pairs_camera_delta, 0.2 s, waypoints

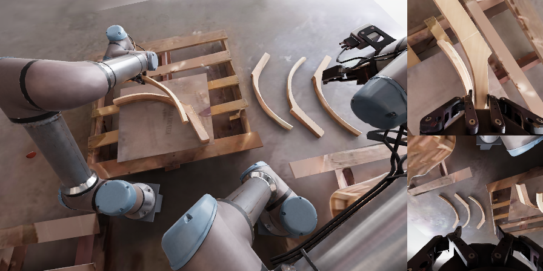R 402 -161 531, 11 -8 99, -99 -7 11, 87. L -342 -322 1048, 9 35 93, 35 -89 30, 35. Camera 1079, -5 -39 -92

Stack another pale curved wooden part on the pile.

L: position x=+66 y=-22 z=+3 rotation rx=+0.0 ry=-0.3 rz=-0.8 grip=-34
